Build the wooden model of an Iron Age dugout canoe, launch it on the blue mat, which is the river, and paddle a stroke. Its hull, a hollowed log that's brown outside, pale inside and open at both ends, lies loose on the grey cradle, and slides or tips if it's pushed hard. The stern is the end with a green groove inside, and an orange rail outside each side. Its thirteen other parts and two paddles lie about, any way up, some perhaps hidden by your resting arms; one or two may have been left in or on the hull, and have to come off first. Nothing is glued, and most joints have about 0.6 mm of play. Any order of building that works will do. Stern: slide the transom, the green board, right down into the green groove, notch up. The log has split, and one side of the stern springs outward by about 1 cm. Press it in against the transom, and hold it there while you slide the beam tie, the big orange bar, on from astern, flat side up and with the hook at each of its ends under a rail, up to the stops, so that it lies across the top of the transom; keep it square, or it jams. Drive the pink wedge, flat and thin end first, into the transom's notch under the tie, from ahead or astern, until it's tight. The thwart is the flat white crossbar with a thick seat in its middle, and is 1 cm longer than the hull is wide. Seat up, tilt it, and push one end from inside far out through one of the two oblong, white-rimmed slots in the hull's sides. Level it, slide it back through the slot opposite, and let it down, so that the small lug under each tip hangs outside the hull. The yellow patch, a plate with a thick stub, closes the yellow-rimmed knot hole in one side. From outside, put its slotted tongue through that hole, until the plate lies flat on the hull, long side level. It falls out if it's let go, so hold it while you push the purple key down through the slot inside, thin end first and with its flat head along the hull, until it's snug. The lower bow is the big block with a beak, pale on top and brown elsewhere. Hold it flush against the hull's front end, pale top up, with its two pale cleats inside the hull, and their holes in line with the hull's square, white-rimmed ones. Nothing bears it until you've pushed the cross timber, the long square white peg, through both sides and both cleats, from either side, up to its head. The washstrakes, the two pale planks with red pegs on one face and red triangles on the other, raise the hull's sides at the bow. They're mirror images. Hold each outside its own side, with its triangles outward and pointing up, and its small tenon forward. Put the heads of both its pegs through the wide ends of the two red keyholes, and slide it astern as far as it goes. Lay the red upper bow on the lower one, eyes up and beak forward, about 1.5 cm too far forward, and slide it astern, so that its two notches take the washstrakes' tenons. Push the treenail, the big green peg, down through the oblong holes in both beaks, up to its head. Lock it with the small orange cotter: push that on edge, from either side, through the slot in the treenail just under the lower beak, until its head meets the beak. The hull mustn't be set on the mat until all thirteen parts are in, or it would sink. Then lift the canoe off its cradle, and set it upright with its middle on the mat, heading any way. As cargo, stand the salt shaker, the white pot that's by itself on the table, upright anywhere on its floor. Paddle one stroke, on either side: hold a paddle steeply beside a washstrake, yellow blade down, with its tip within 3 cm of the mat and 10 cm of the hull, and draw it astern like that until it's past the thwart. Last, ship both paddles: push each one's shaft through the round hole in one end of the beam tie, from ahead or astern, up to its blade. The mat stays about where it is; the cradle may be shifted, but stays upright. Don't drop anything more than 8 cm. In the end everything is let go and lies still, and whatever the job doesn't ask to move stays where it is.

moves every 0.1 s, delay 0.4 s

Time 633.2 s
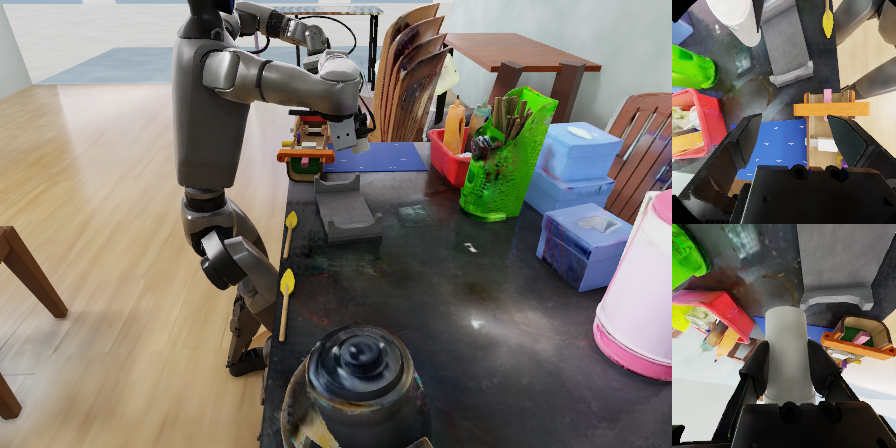C532 R513587481536581546407534512033e502542417 L494578513518586453403524508074e443529542

R502486509504498496490 L513482480492503495500
R502486509504498496490 L513483481492502495500
R501486509504498497490 L512485481492502496500e510505497
R501486510505497497490 L510487484493502497500e508506497
